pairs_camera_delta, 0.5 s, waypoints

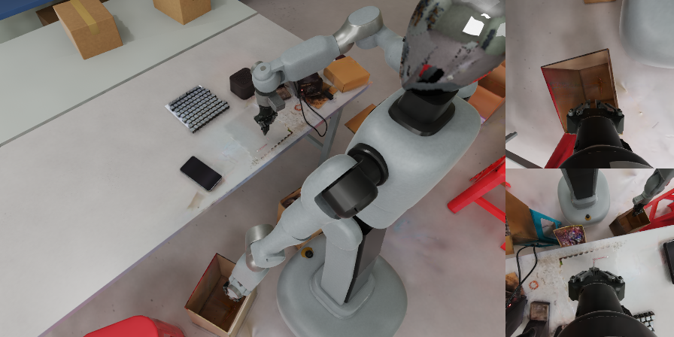R 50 -142 1388, 0 57 82, -85 43 -29, 2. L -108 565 1519, -23 48 85, 74 65 -16, 16. Camera 1105, 0 -57 -82

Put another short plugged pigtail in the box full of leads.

R: position x=+10 y=+4 z=-8 rotation rx=-0.9 ry=+0.1 rz=+0.2 grip=-1 | L: position x=-2 y=+1 z=-6 grip=+33
